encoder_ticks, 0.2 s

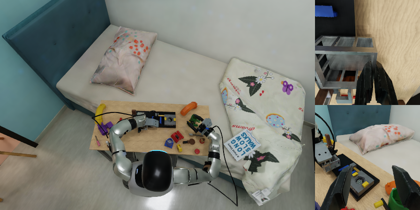R joints -16 -73 0 13 65 4 57, 333 -214 289, 67 74 0, 74 -67 0, 60. L joints -87 36 -88 16 -33 48 -55, 311 91 138, -1 1 -100, -100 -3 1, 4. Camera -105 -14 1226, 48 1 -87, 6 -100 2
1860,1213,2043,2199,2782,2093,2692,60,1062,2460,1049,2232,1678,2595,1419,4

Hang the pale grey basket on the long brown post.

1860,1213,2043,2199,2782,2093,2692,60,1056,2460,1053,2232,1676,2604,1423,0
